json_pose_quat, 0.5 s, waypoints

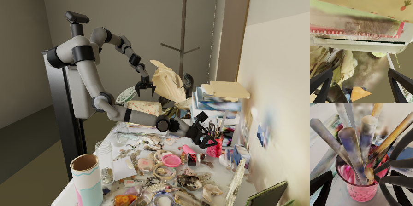R 680 -196 90, 91 22 -35, 23 -97 0, 89. L 314 179 172, 1 0 -100, -100 0 -1, 89. Camera 485 -963 539, -9 94 -34, 100 10 0
{"right": {"position": [0.680, -0.196, 0.090], "rotation": [0.068, -0.817, -0.095, -0.565], "gripper": 0.089}, "left": {"position": [0.314, 0.179, 0.172], "rotation": [0.005, -0.706, 0.708, -0.005], "gripper": 0.089}}

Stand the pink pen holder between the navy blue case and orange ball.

{"right": {"position": [0.694, -0.194, 0.092], "rotation": [0.070, -0.814, -0.098, -0.568], "gripper": 0.060}}
